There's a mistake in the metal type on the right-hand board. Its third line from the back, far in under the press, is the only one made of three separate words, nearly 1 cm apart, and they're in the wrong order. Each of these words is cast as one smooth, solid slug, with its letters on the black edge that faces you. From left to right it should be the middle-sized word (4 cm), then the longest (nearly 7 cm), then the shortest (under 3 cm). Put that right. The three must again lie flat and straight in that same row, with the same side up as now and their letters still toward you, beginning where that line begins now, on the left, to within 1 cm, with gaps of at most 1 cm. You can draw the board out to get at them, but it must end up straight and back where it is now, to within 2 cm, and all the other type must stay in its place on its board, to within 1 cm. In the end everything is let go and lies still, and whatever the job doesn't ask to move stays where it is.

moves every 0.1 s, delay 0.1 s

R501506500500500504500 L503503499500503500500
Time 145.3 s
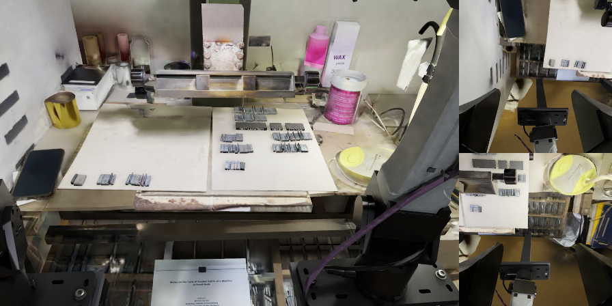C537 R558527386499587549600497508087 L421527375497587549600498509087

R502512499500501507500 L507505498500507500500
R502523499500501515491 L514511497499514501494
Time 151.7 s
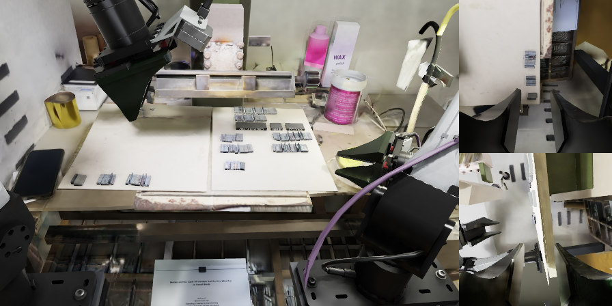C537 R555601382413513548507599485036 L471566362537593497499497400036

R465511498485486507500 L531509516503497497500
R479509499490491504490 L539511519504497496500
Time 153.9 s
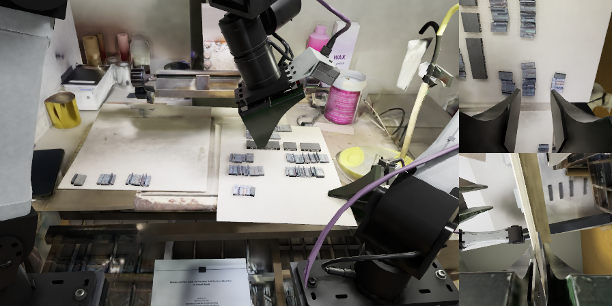C537 R549604360408514537507598481008 L520582371545589496501495400036

R495494452489481503492 L523503518505497496500
R495493457490482504492 L521502517505497496500
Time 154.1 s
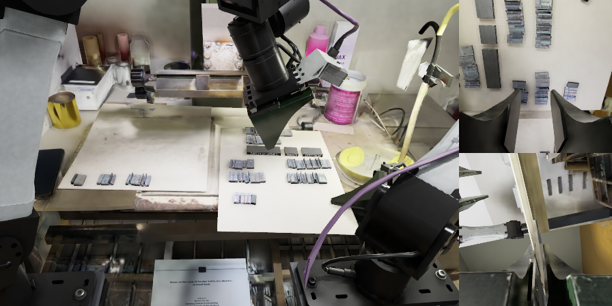C537 R549604356407514535508598480008 L523583373546589496502495400036

R494493461490483504492 L520501516505498496500
R494493462490484504492 L520502517506498496500
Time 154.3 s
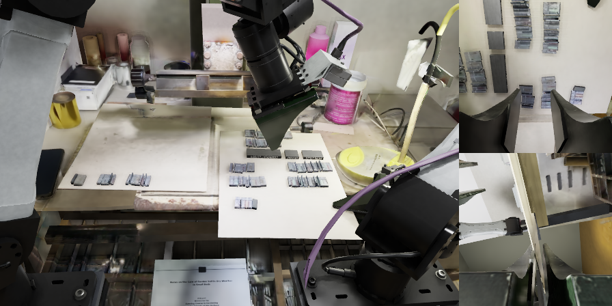C537 R549604354407514533508598480008 L525584373547588496502495400036

R494493464490484504492 L518503516505498497500
R494494470490487504492 L515503515505498497500
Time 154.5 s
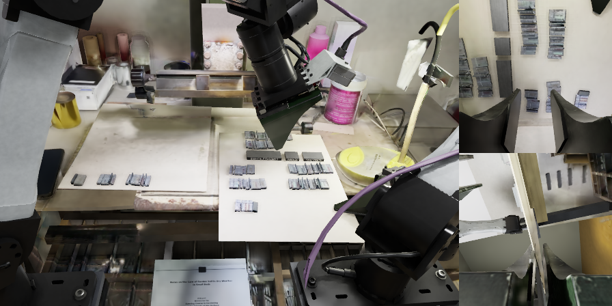C537 R549604352407514533508598480008 L527584373547588497502495400036

R494494476491489504492 L514501515505497497500
R494495481491491504492 L512501514505497497500
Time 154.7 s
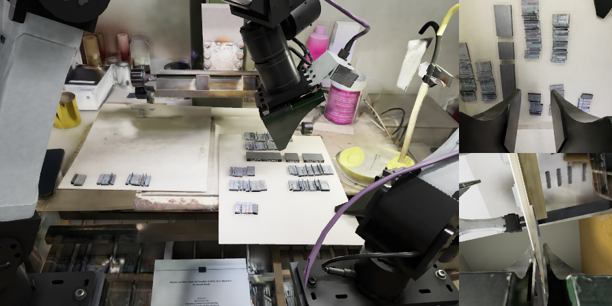C537 R549604352406515532508598480008 L528585374547588497502495400036

R495495483491492505492 L513501514505498497500
R495495482491492505492 L512501514505498497500
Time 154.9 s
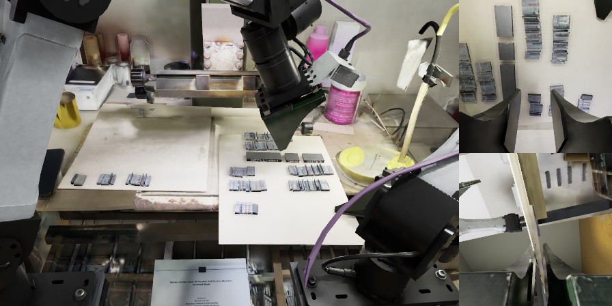C537 R549604352406515532508598480008 L528585374547588497502495400036

R494495482491492505492 L511501514505498497500
R494495482491492505492 L509501514505498497500
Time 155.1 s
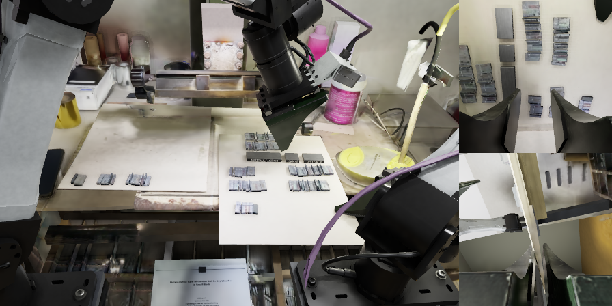C537 R549604352406515532508598480008 L529585374548588497502495400036

R495495482491492505492 L509500514505498497500
R495495482491492505492 L509500514505498497500
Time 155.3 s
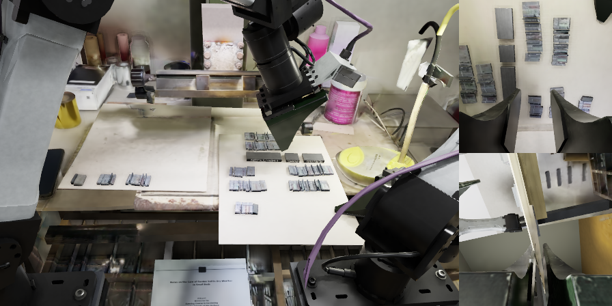C537 R549604352406515532508598480008 L529585374548588497503495400036

R495495483491492504492 L508500512504498498500
R495495483492492504492 L505500509503499498500
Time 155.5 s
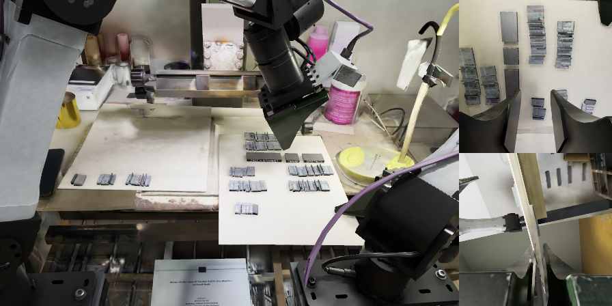C537 R549604351406515532508598480008 L530585376549587499503497400036

R495495484492493504492 L503499505
R495496486493493504492 L501499502
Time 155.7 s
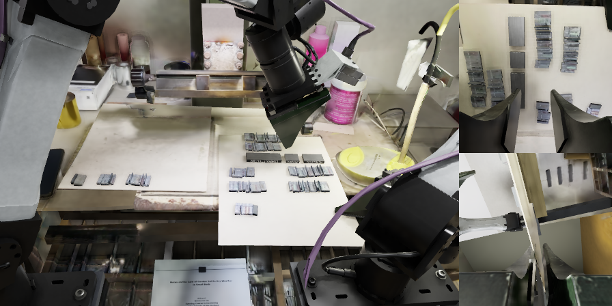C537 R549604351406514531508597479009 L531585377550587501504499400036

R496496489494494503491
R498496492496495502491
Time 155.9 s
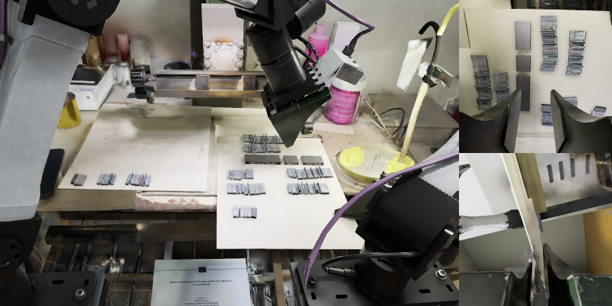C537 R548603349405514528507597476010 L532585377550587501504499400036

R499496495497497502491
R499496498
